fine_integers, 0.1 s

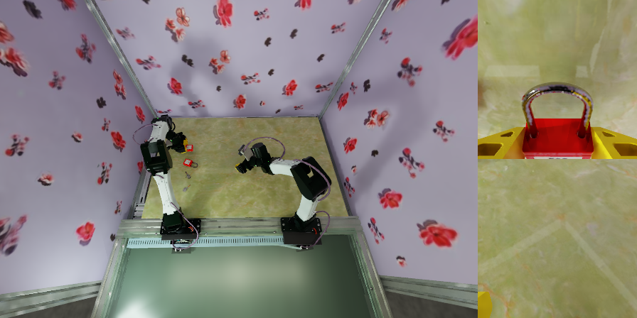R 354 -13 71, 44 65 -62, 82 -57 -1, 92. L 460 333 50, 2 -36 -93, 100 3 1, 38. Camera -153 10 973, 49 0 -87, -2 -100 0
35422,-1331,7137,-22213,-11630,-10672,9247,45989,33260,5020,19779,20452,-3674,3819

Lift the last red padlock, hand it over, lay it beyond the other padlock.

36053,-2132,8504,-22301,-11214,-11094,9344,45740,33570,2838,19599,20639,-3890,2631
